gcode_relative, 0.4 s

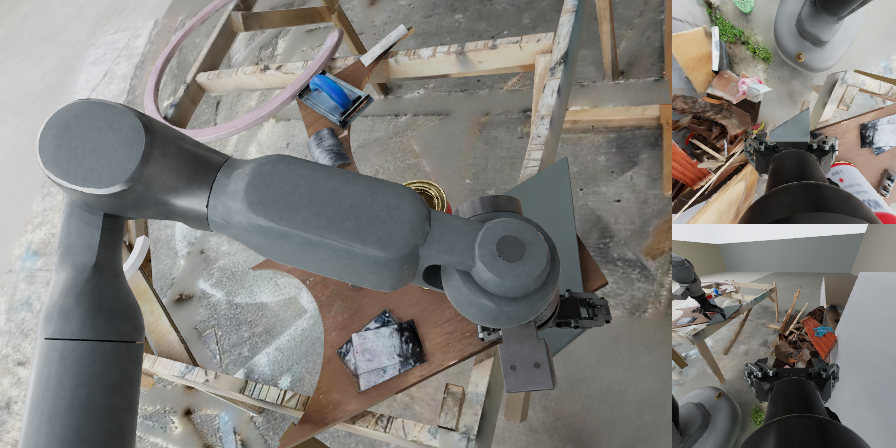R 301 -564 144, 70 39 -59, 48 -88 -1, 101. L 435 33 7, 19 11 -98, -48 88 0, 101. Camera 207 -182 706, 30 63 -71, 47 -75 -46

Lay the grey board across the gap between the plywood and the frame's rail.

T2 G91 G1 X15.3 Y8.2 Z-1.4 A0.0 B0.0 C0.0 S97.0
